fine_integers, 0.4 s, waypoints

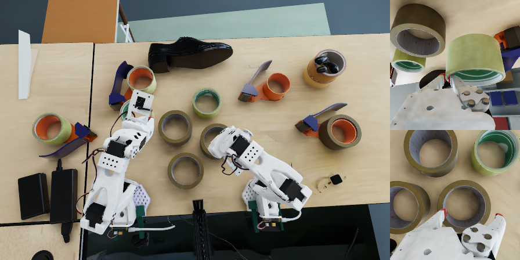R 135 -60 93, 24 20 -95, 64 -77 0, 68. L 199 125 130, 63 -23 -74, 36 93 1, 3. Camera 6 14 696, 26 -3 -96, -5 -100 2
13501,-6018,9335,-28165,-10225,-4515,6793,19949,12540,12982,4504,23639,-1549,288

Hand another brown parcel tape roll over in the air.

11052,-5511,8337,-27163,-12262,-4343,6826,19953,12556,12973,4509,23644,-1550,0
